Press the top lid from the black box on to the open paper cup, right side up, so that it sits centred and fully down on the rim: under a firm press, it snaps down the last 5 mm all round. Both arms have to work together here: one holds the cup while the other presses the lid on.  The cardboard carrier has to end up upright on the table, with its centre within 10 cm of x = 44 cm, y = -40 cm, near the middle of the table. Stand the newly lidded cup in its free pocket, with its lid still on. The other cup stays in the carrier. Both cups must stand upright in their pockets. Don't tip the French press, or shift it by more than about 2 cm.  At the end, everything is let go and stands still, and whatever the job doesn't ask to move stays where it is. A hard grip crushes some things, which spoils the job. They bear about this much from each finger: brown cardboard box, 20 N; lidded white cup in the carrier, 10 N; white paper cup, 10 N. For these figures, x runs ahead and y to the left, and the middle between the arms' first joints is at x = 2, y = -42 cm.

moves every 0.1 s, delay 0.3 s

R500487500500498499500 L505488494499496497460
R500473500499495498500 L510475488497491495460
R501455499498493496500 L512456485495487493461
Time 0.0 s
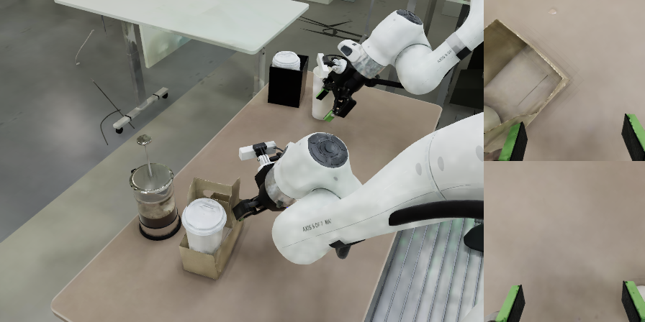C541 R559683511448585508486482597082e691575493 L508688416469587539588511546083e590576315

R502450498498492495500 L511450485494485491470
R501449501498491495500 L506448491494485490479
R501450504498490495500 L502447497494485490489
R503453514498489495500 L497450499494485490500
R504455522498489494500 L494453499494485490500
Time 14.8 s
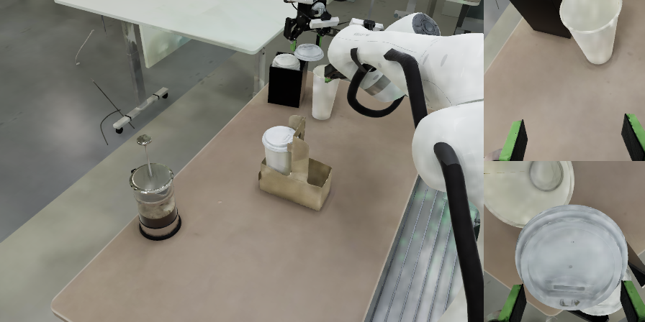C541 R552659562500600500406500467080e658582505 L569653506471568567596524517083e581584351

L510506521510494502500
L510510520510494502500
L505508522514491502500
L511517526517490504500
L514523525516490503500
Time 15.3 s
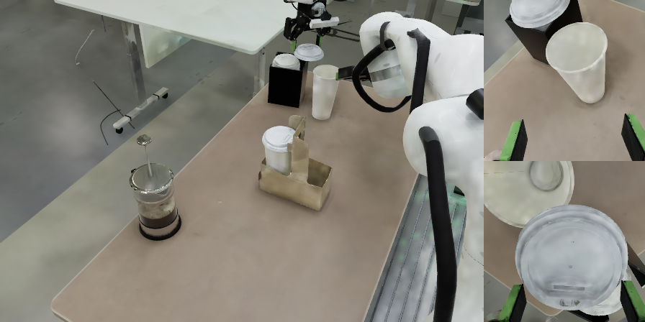C541 R552659562500600500406500467080e658582505 L576657516462556573593522531083e584589361

L504523520516490502500
L499525517516490502500
L500529514515491503500
L500526511513493503500
L497519508510494502500
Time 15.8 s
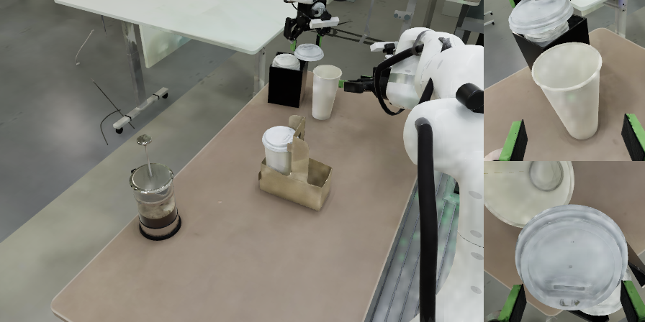C541 R552659562500600500406500467080e658582505 L580669527445531577583512555083e590599374

L496513506507495501500
L498512504506496501500
L498512503505497501500
L497509502504498501500
L498506503503499500500
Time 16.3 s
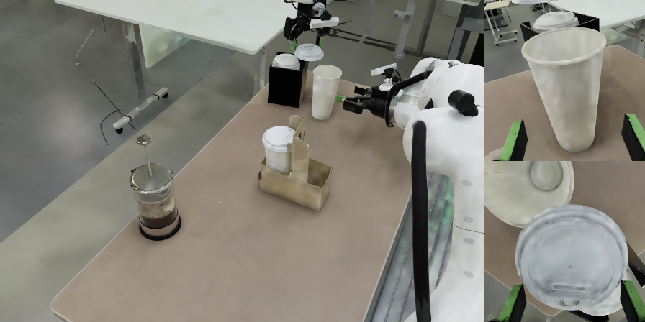C541 R552659562500600500406500467080e658582505 L580680531435516575576505565083e595609383

L499505502503498500500
L499506502503498501500
L499507502503498501500
L498506502503499500500
L498502501
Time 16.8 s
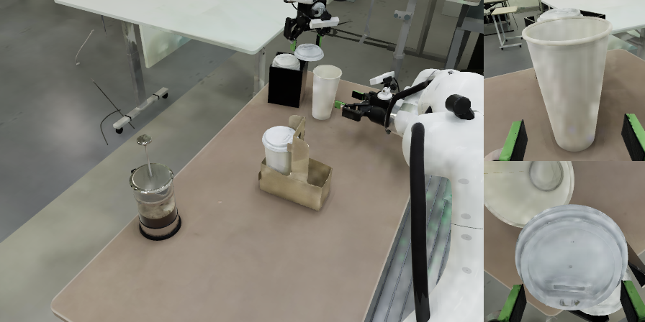C541 R552659562500600500406500467080e658582505 L579684532433511573574502567083e597614385

hold
hold
hold
hold
L493500508
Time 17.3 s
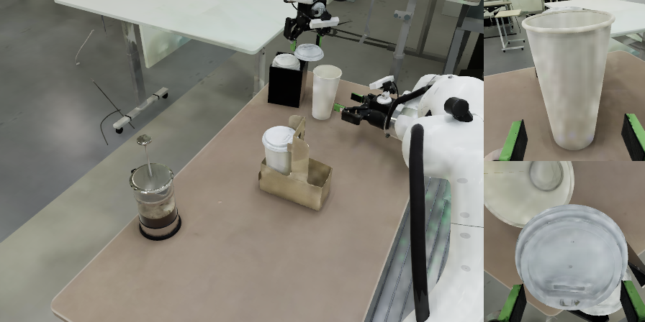C541 R552659562500600500406500467080e658582505 L579686532432509573573500568083e597616387

L486501516
L482503523
L482504523
L485501520
L485501519
L485501518
L486502517
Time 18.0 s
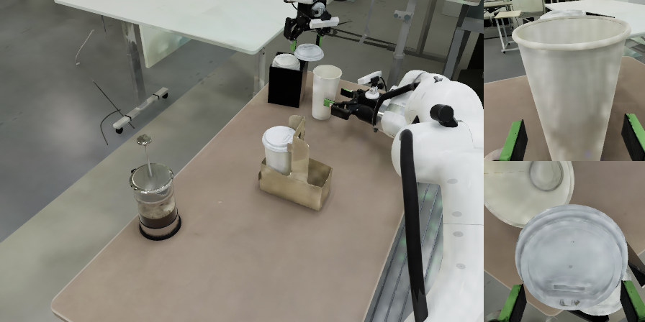C541 R552659562500600500406500467080e658582505 L571686540432509573573500568083e595622391

L491501512
L496501505500499500496
hold
hold
hold
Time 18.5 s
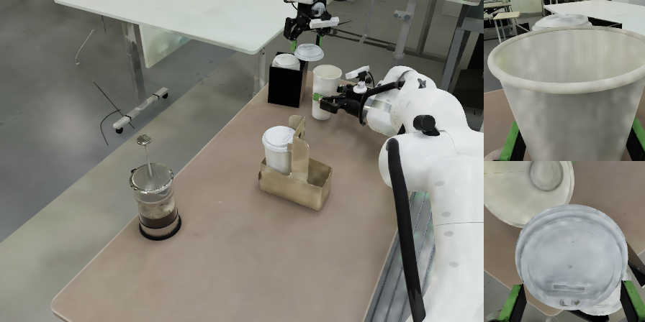C541 R552659562500600500406500467080e658582505 L565686547432509573573500568082e592630394

hold
hold
hold
hold
hold
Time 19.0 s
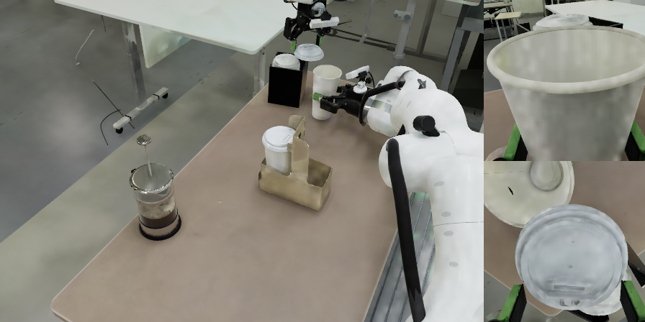C541 R552659562500600500406500467080e658582505 L565686547432509572573500569078e592630394

hold
L500494500
L500487500
L500483500
L501484499
L500493498
L501498498
L500501499
hold
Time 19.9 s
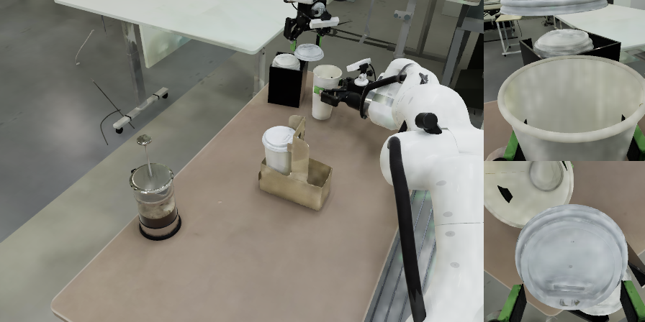C541 R552659562500600500406500467080e658582505 L565680548431508572573500569078e592628393

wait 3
L501496500
L500492500
L500494499
hold
L500502499
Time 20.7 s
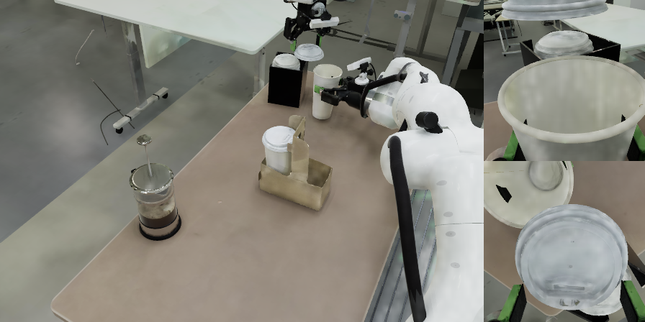C541 R552659562500600500406500467080e658582505 L565678548432508572573500569078e592627393

hold
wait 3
R510502492 L500504500
R520504484 L500508500
R528505477 L500507500
R527505478502500500490
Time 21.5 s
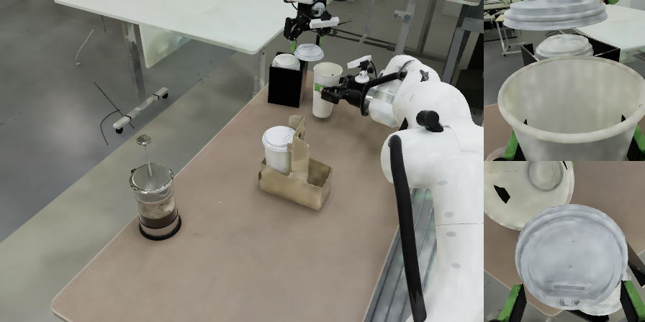C541 R552659561500600500406500467080e659581505 L565678547432509572573500569078e592626393

R519505485 L501498501
R513507489
R511509492
R508512494
R503513497
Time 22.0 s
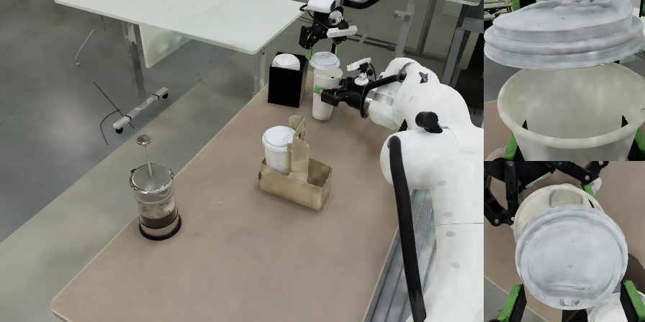C541 R564662551501600501406501467080e672577502 L565680547432509572573500569078e592627393

R500509500
R500508501
R500507501
R500506501
R499506500
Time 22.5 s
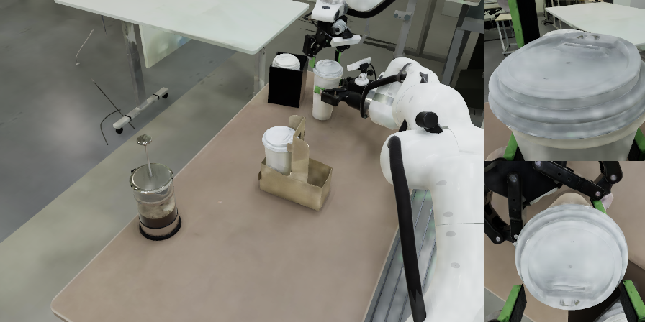C541 R566667550501600501406501467080e674576502 L565680547432509572573500569078e592627393

R500506500
R500506500
R499507500
R499509500
R499510500
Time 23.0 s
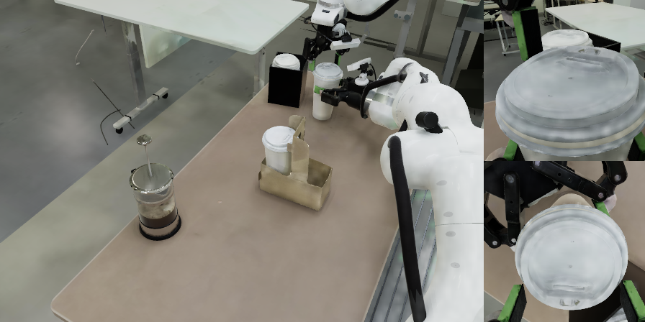C541 R566669550501600501406501467080e673577502 L565680547432509572573500569078e592627393

R500507500
R500506499
R500506499
R500506499
R500506499
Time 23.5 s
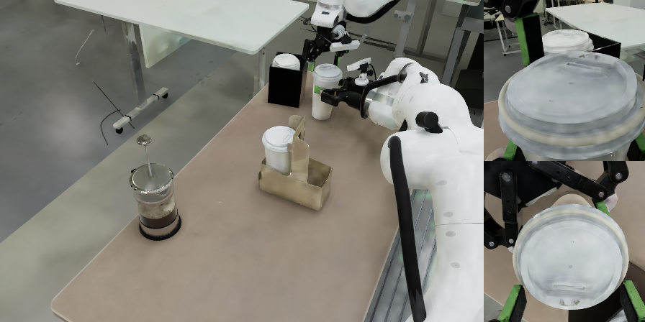C541 R566670550500600501406501467080e673577502 L565680547432509572573500569078e592627393

R500506499
R500506499
R500506499
R500506499
R500506499
R500506499
R500506499
R500506499
R500503499
R500499498
R500499498500500500514
R500500499
R500500499
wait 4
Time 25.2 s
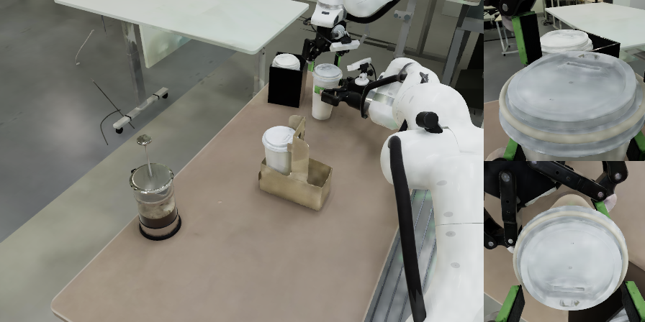C541 R566670550500600501406501467083e673577502 L565680547432509572573500569078e592627393

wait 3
R499488503
R498477507
R498469515
R498472521
R497480519
R496485522 L498489497500498500500
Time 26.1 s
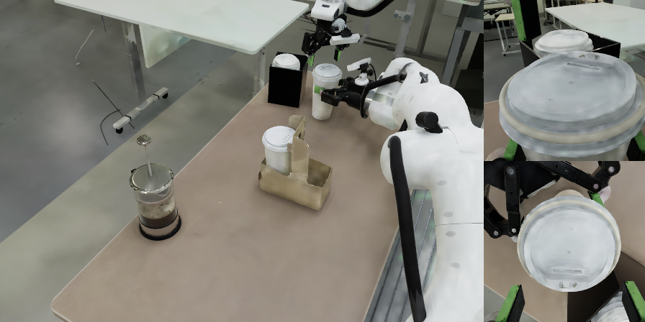C541 R565664552500600501406500467083e673577503 L565680547432509572573500569078e592627393

R497487527 L497478494500496501500
R498488530 L498474493500496501500
R498488526 L497475488500494500500
R497488524 L494475484500492500500
R498488528 L495470481500492501500
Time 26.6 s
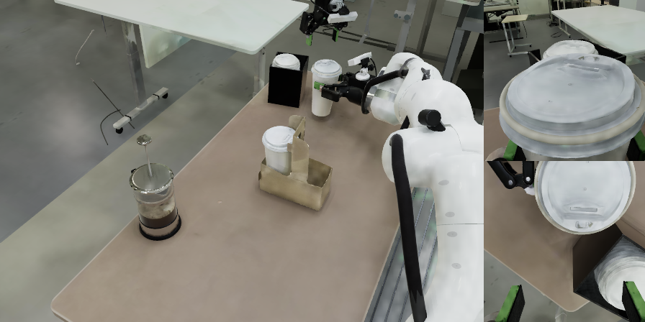C541 R564654564500600502405500467083e669578504 L564674546429508570570500571078e592624392

R498492518 L498480488500496501500
R497492517 L496488482500495500500
R497490521 L493489474500493500500
R498487530 L494481467500491501500
R499492519 L498486478500495501500
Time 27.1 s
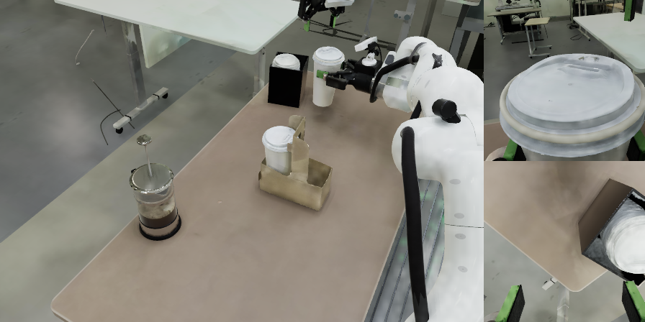C541 R563649577500600502406500467083e662581508 L561661538421507561561501579078e594615387

R498497504 L496496478500495501500
R499500498 L493500471501494500500
L494495462501493500500
L498493475500496501500
L495497476501496501500
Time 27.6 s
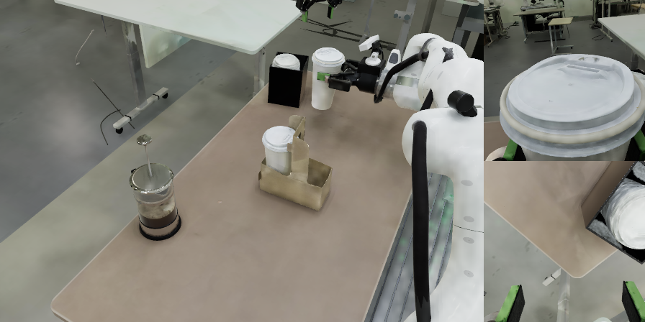C541 R562646585500600501406501467083e657583510 L558656526414506551551501586078e595608382

L493500471501494501500
L494497462501493501500
L499494475501496500500
L496497477500496500500
L493498471500494500500
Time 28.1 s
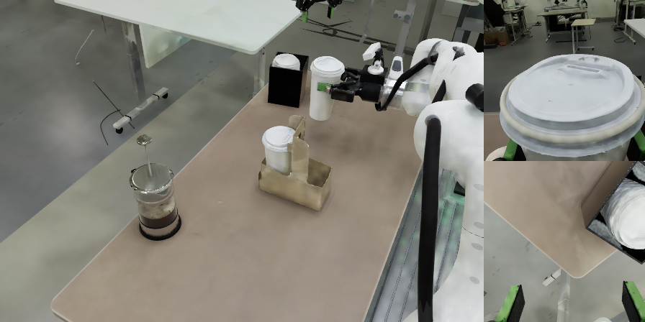C541 R562646585500600501406501467083e657583510 L555654510409505541542501591078e595601375

L494496463501493501500
L499495475501496501500
L497498476501496501500
L493498471501495500500
L493496463501494500500
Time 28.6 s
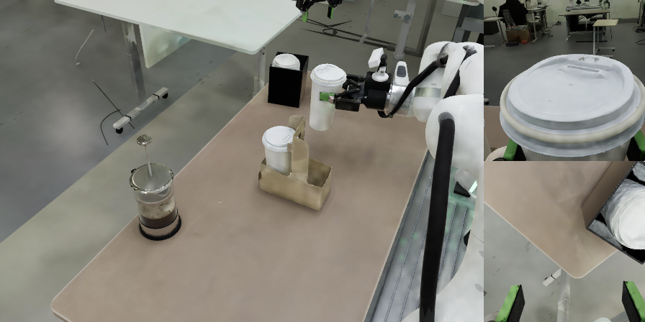C541 R563646585500600501406501467083e657583510 L553652493405504532532501595078e596594367

L498495476500496500500
L497497477500495501500
L495498472501494501500
L494497463501493501500
L497496475500496500500
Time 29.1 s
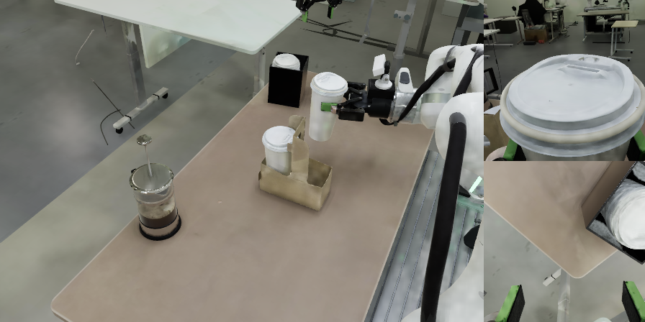C541 R563646585500600501406501467083e657583510 L550651481403503523523501597078e596589362

L497497477501496500500
L495498472501495501500
L495497466501494501500
L498496476501496500500
L496500483501497500500
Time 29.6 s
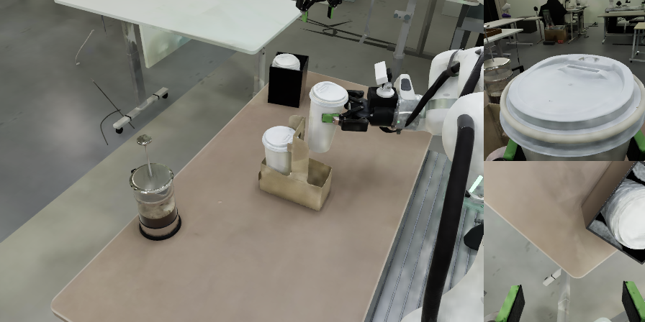C541 R563646585500600501406501467083e657583510 L547650466401502513513501599078e595586357

L493504485
L493505485500498501500
L494502489
L496501493
L497502493501499500500
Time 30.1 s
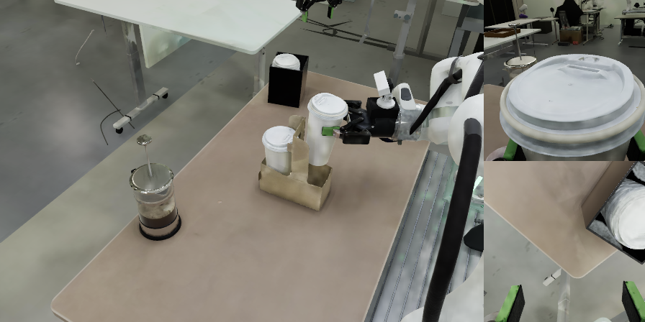C541 R563646585500600501406501467083e657583510 L544650453400501506506501600078e595584352

L497501493
L497501494
L496501494501499500500
L496501495
L498500498
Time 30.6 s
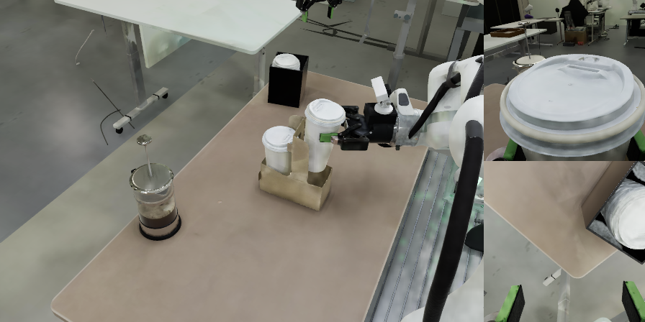C541 R563646585500600501406501467083e657583510 L543651450400500504504501600078e594583350

hold
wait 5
L501512500
L501524499
L500535499
L500535501
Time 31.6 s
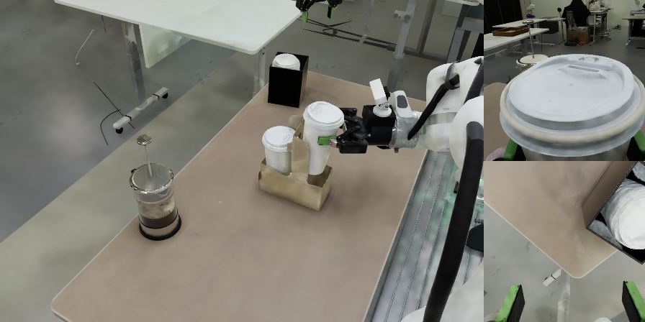C541 R563646585500600501406501467083e657583510 L542652448400501503503500600078e594583351

L500519501
L499516501500499498500
L498518500
L498519500500500498500
L498517501500500499500
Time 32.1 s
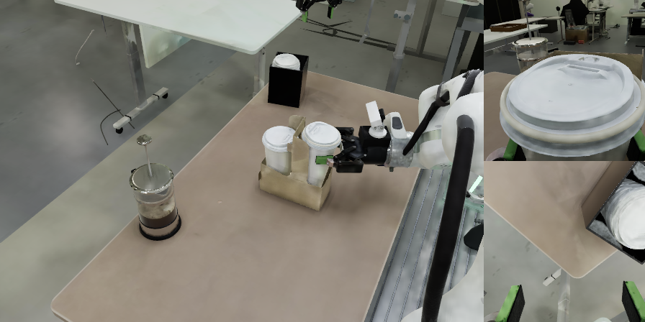C541 R563646585500600501406501467083e657583510 L542666448400500503503500600078e595587357

L499512501500500498500
L498512500
L499512500500499499500
L500507501
L500505501500500499500
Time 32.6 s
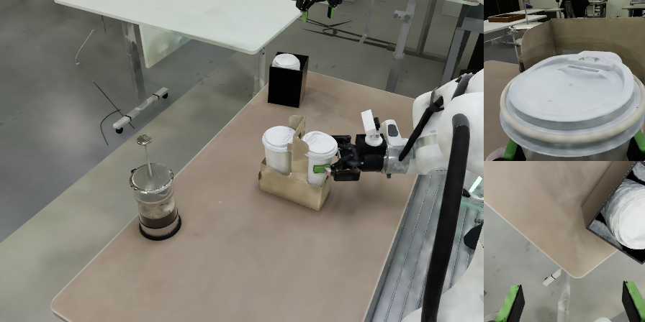C541 R562646585500600501406501467083e657583510 L541673448400504503503500600078e595588360

L499506500
L499509499500500499500
L499509500500499499500
L499506501
L499503501
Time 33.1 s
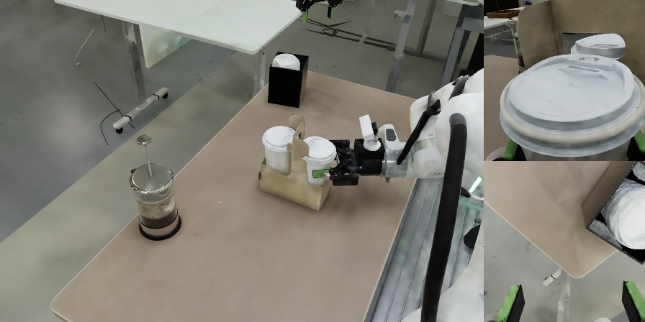C541 R562646585500600501406501467083e657583510 L541677448400505503503500600078e595589361

hold
hold
hold
hold
hold
hold
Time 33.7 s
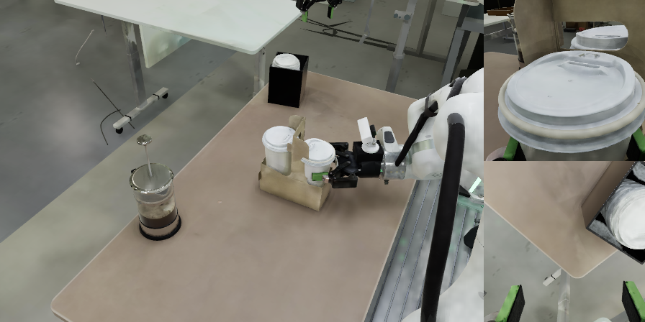C541 R562646585500600501406501467083e657583510 L541679448400506503503500600078e595590362

L500500500500500500505
hold
hold
hold
hold
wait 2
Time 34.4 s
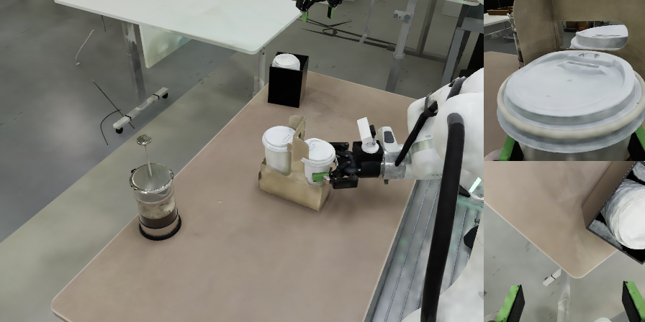C541 R562646585500600501406501467083e657583510 L541679448400506502502500600083e596590363

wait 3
L513499500
L525498499
L536495499
L533493499
L526494499
L514497499
L520487499
L531475499
